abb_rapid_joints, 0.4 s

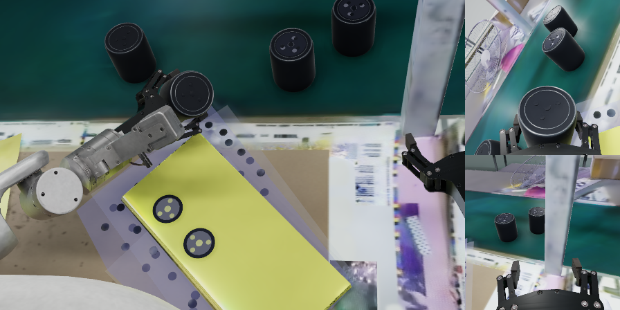R joints -41 13 30 -123 20 11 34, 363 -328 183, 94 25 -24, 27 -96 2, 71. L joints -18 33 53 -93 4 11 4, 499 24 91, 78 -55 -31, -59 -49 -64, 70. Camera -19 -197 832, 48 16 -86, 6 -99 -15
T_ROB_R: MoveAbsJ [-41.2,12.6,30.3,-123.3,20.1,11.0,33.6], vmax, fine, tool0;
T_ROB_R: g_MoveTo 70.6;
T_ROB_L: MoveAbsJ [-17.7,33.3,53.4,-92.8,4.3,10.9,3.7], vmax, fine, tool0;
T_ROB_L: g_MoveTo 70.2;

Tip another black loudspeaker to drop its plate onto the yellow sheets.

T_ROB_L: MoveAbsJ [-22.8,23.6,49.2,-80.6,-3.0,9.4,0.0], vmax, fine, tool0;
T_ROB_L: g_MoveTo 29.2;
